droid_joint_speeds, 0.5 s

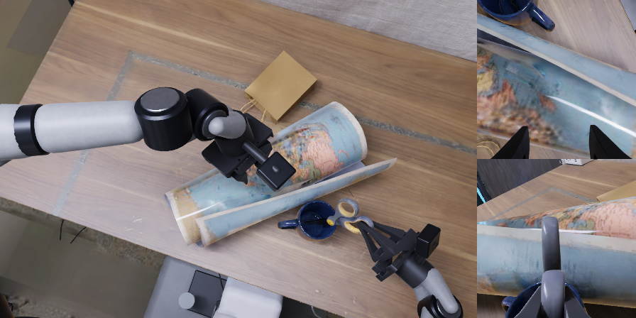R joints 44 48 55 -131 60 28 -73, 337 -276 186, 49 86 -12, 81 -50 -30, 9. L joints -75 43 -61 -122 20 37 -74, 348 -40 287, -20 -34 -92, -88 48 2, 33. Camera 169 -71 966, 28 8 -96, 29 -96 0

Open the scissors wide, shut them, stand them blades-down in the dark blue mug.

[-0.03, -0.08, -0.06, 0.00, -0.10, 0.00, -0.03, 1.00, 0.00, 0.00, 0.00, 0.00, 0.00, 0.00, 0.00, 0.62]
